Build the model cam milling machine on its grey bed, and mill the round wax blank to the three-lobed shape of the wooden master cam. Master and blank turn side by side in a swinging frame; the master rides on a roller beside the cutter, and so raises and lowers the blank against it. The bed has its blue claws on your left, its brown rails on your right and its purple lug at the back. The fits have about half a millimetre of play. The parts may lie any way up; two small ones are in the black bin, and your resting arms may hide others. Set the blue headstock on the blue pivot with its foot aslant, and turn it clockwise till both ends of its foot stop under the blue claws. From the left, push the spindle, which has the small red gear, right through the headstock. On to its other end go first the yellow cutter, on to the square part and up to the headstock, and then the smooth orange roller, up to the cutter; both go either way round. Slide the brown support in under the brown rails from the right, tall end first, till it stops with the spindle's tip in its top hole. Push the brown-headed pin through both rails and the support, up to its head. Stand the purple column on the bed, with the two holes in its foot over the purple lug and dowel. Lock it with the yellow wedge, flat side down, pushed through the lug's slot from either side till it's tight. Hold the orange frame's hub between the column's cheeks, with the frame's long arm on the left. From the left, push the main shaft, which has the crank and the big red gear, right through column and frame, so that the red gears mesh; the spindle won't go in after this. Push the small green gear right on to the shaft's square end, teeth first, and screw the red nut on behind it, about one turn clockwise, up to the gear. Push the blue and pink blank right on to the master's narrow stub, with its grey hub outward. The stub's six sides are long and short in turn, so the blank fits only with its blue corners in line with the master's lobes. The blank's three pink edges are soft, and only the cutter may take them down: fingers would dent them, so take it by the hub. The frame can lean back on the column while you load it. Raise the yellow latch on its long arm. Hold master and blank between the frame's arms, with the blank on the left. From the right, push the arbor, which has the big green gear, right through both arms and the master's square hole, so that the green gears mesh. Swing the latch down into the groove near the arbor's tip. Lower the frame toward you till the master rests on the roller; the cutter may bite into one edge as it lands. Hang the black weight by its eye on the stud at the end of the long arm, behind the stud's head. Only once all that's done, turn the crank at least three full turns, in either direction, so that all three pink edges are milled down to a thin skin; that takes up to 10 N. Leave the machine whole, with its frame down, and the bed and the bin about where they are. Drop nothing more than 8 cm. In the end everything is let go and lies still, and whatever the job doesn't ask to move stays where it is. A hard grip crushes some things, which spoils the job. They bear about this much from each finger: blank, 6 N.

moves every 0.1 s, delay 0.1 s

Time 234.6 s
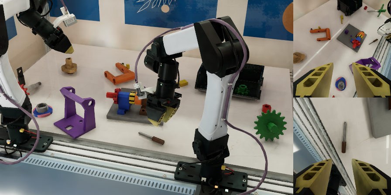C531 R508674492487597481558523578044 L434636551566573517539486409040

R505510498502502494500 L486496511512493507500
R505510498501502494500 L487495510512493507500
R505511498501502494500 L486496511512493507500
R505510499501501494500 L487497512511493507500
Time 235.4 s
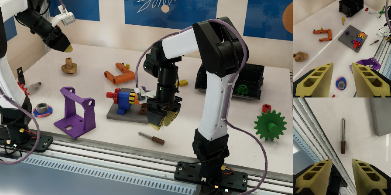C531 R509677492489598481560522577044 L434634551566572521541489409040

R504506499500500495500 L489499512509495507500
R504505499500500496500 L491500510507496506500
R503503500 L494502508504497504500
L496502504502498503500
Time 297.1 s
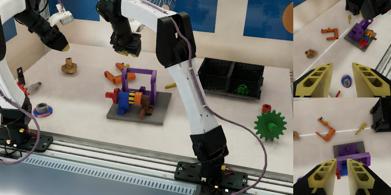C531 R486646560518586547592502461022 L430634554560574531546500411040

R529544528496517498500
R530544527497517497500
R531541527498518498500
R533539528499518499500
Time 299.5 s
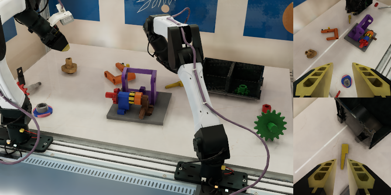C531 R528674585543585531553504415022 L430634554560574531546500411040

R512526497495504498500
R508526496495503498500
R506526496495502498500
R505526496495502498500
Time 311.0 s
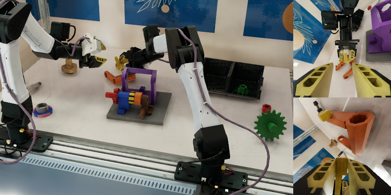C531 R469673592421551533514568428024 L461652576588526539513566426040

R493476498507496506490 L501501503
R494475499507496505490 L500500502
R495475501506497505490
R496477501505498503490 L500502500
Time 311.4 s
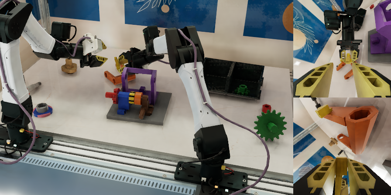C531 R467672591418548531514570430024 L461652577588525541515566427040

R498481501504500502490 L500503499
R499487501503500501490 L500503498
R500494501 L500502498
R500502500
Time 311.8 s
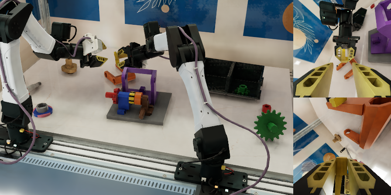C531 R467665592416544533512574433023 L461652577588526541515566426040

R500506499
R500506499
R500506499
R500506500
R500506500
R500506499
R500506500
R500506500
R500506500
R500505500
R500505500
R500505500
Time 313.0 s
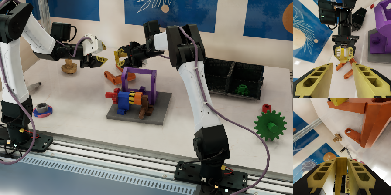C531 R467665592416544533512573433023 L461652577588526541515566426040

R500504500
R500504501
R500504501 L503500501
R501504501 L506501502
R501504501 L509501504
R501503501 L510501507501499499500
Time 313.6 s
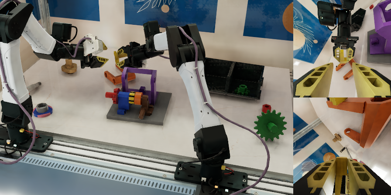C531 R467665592416544532513573433023 L462653576588526540514566426040

R500503501 L511499510
R500503501 L513495513503498498500
R501503501 L514493515504498498500
R500503501 L513490517504498497500
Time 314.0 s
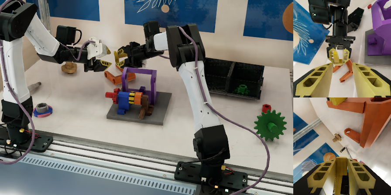C531 R467666592416544532513573433023 L466657576588528538513564424040

R501503501 L510487517505498497500
L509487516505498497500
L511486515505498497500
L512485514505499497500
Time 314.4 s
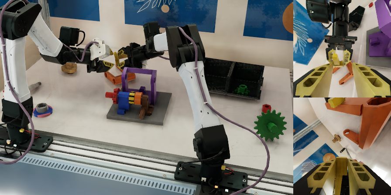C531 R467667592417545533512572432023 L468658577587529539514563424040

R499498499 L513485513506499497500
R497498498 L514485513506500497500
R496498497 L513485512506500497500
R495498497 L512484510506501497500
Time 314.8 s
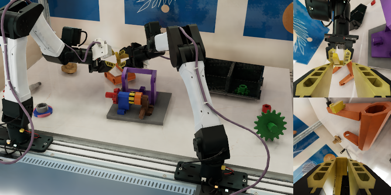C531 R469667593418545534512572432023 L469659579587529541515563424040

R494498496 L511483509505501497500
R494498496 L510483508505501497500
R494497496 L510483508505501497500
R494498496 L510483508505501497500
R493498496 L509484508505501497500
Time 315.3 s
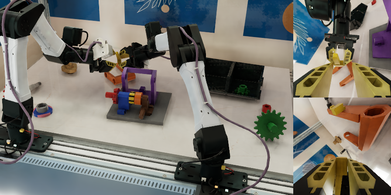C531 R469667593418545534512572432023 L470659580587529541515563424040

R496498497 L506487506504501497500
R506498503 L499496505
R511499507 L498500503
R510499506 L498500502
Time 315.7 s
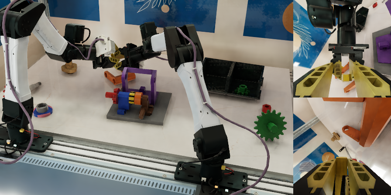C531 R464667590416545531514572432023 L472655581588525540515566427040

R509499505
R508499505
R506499504
R503499502
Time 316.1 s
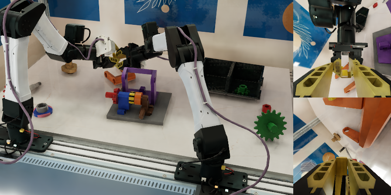C531 R466666591416545531513572432023 L473655581588524541515566427040

hold
hold
hold
hold
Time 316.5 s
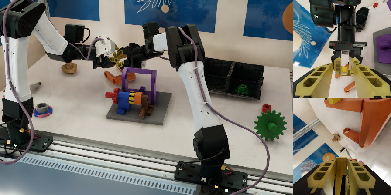C531 R466666591416545532513572432023 L472655581588524541516566427040

L500500500500500500460
L501500500500500500460
L501500500500500500483
L500500501500499500491
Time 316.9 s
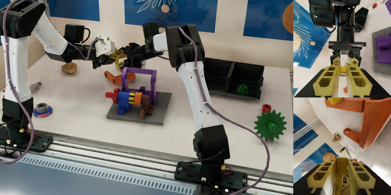C531 R466666591416544532513573432023 L472655581588525540515566426011

L500500501500499500491
L500500501500499500491
R500500500500500500522
R500500500500500500522
R500500500500500500519
hold
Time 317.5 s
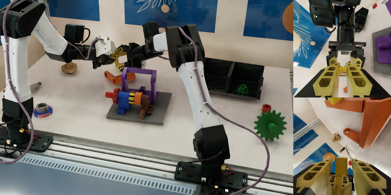C531 R466666591416544532513573433044 L472655581588525540515565426011

hold
hold
hold
hold
hold
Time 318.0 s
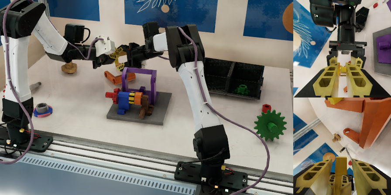C531 R466666591416544532513573433044 L472655581588525541516566426011

hold
R507488496501500500500
R514475492503499500500
R521463488504499500500
R520462488504499500500
R525455488508497500500
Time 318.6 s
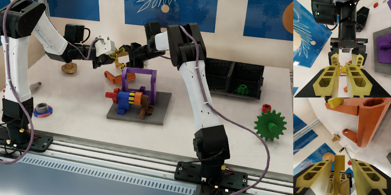C531 R470663590417545533513573434044 L472655581588525541516566426011

R528458485511495498500
R525460486515492496500 L500500501498499499491
R520457490519491495500 L500501502495498497491
R513455493523489495500 L501501503491497496491
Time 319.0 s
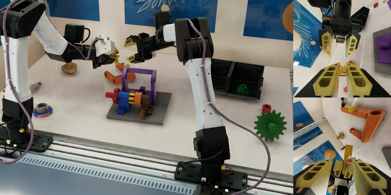C531 R477654590417544536517580443044 L472655581588524541516565426011

R509451493525488494500 L501501503488497495491
R509448493526488494500 L501501504486496494491
R511446493526488494500 L501501504485495493491
R512447491526489494500 L501503504482494492491
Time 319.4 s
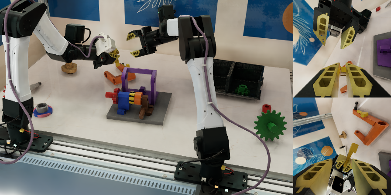C531 R480646590417542536529589465044 L473655582588525541522555420011

R512450490526489494500 L501503505480494491491
R512453488525489493500 L501501507479493490491
R511453488526489493500 L501500507478492489491
R512453488526489493500 L500500507477492489491
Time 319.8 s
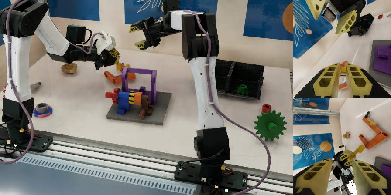C531 R483638589416540538538592488044 L473657584587526542532536412011

R512454488526489493500 L500501508477491488491
R511468491527489493500 L500501508476491488491
R511482492527490493500 L500502508476491488491
R510495493526490493500 L500501508476491488491
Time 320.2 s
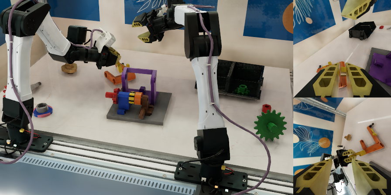C531 R486633588416538539545589510044 L473658585586526543540515410011

R510503495526490493500 L500500509477491488491
R510502498528490493500 L499500509477491488491
R510500498529490493500 L499500509477491488491
R510500498530490493500 L499501509477491488491
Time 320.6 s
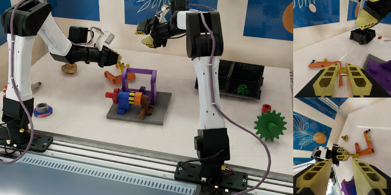C531 R489639588416538539550581530044 L474659587586527544548489413011

R510500497530490492500 L499501510477491488491
R510499496530490492500 L499501510477491487491
R510498496531490492500 L498501510477490487491
R510499495531490493500 L498500510477490487491
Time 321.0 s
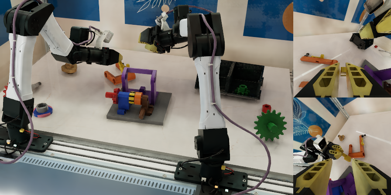C531 R492647588416537540554565553044 L474660589585528544552462424011

R510499494531490493500 L498500510477490488491
R509502494528490493500 L498499511478490487491
R508505494525491493500 L498500510478490487491
R500510498518493496500 L497502510478491488491
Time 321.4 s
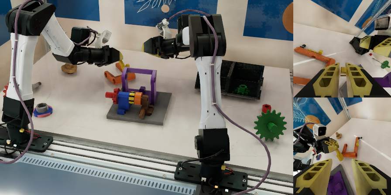C531 R495653587416535541554550568044 L475661591585529545553442438011

R493517501511495498500 L497501510479491489491
R491517502506496499500 L497499509484493491491
R492518501502497500500 L498500508483493490491
R494517498 L498503508481492490491
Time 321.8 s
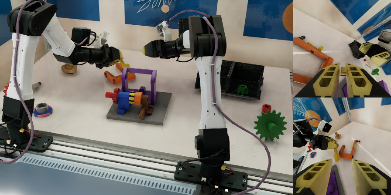C531 R495655588416532543553539575044 L475662593584529546550427454011

R495511497 L498503509479491489491
R495509497 L497502510479491488491
R494509497 L497501510479490487491
R495509497 L497502510478490487491
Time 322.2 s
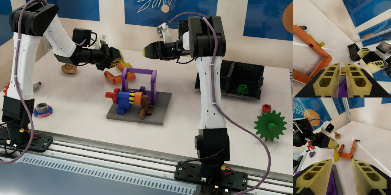C531 R495656588416532543553538575044 L475664595583530546544413477011

R495510496 L498502510478490487491
R495509496 L498500511478490487491
R496506496 L498500511479490487491
R498502498 L497501510479490487491
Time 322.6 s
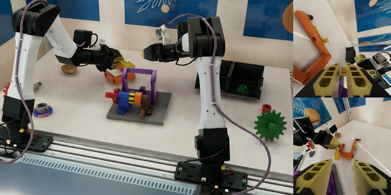C531 R494659588415533542552539576044 L475665597583531547534406502011

L497502510479491488491
L497501510480491488491
L497500510482491489491
L497501508483492490491
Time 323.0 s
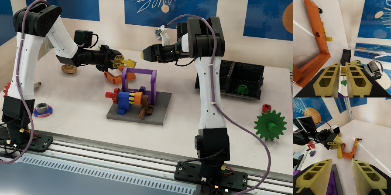C531 R494659587415532541552539576044 L475666598583531547524405521011

L498502507485493491491
L499501507486494491491
L501501505488495492491
L503500503489496493491
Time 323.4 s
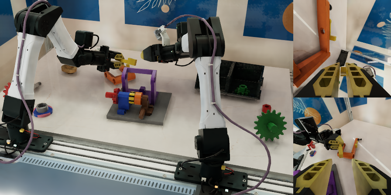C531 R494659587415532541552539576044 L475668599582532547514408537011

L502499503493497495491
L502498503497498497491
L501498503
L501498502
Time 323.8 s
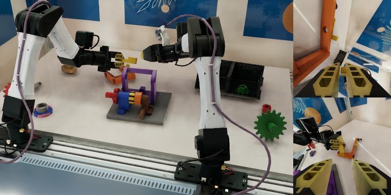C531 R494659587415532541552539576044 L475668600582532547509411545011

L500498502
L500498502
L500498502
hold
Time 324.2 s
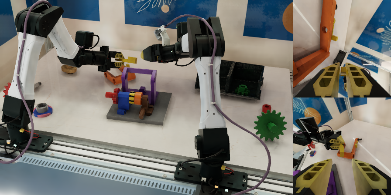C531 R494659587415532541552539576044 L475668600582531547508411545011

hold
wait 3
R497501500500499501500
R493503501500497501500
R489504502500496502500
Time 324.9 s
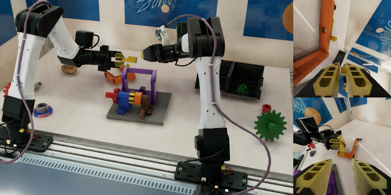C531 R494659587415532541551540576044 L475668601582531548508411544011

R486504503501495502500
R483499507502497501500
R482494510504499501500
R486491511504500500500
